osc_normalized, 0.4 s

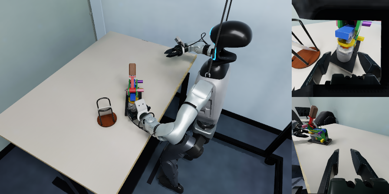R 320 -235 146, 66 73 -18, 74 -67 1, 29. L 296 164 63, 83 -50 -26, -52 -86 0, 72. Camera -94 711 843, 35 -59 -73, -86 -52 1

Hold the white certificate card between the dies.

[0.000, 0.000, 0.000, 0.000, 0.000, 0.000, 0.31, 0.001, -0.001, 0.001, 0.000, 0.000, 0.000, -0.80]
